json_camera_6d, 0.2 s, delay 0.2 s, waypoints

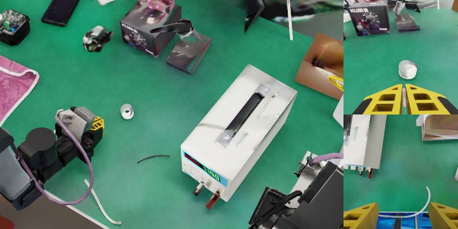R 181 155 638, 24 4 97, 87 43 -24, 52. L -172 19 994, 60 -55 59, 79 54 -29, 3. Camera 947, 0 -48 -88
{"right": {"position": [0.181, 0.155, 0.638], "rotation": [0.424, -0.903, -0.067, 0.872, 0.428, -0.238], "gripper": 0.052}, "left": {"position": [-0.172, 0.019, 0.994], "rotation": [0.158, -0.636, -0.755, 0.788, 0.542, -0.291], "gripper": 0.003}}

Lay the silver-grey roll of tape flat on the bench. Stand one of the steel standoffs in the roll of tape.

{"right": {"position": [0.181, 0.155, 0.638], "rotation": [0.425, -0.903, -0.063, 0.873, 0.427, -0.237], "gripper": 0.052}, "left": {"position": [-0.166, 0.016, 0.997], "rotation": [0.166, -0.638, -0.752, 0.789, 0.543, -0.287], "gripper": 0.000}}
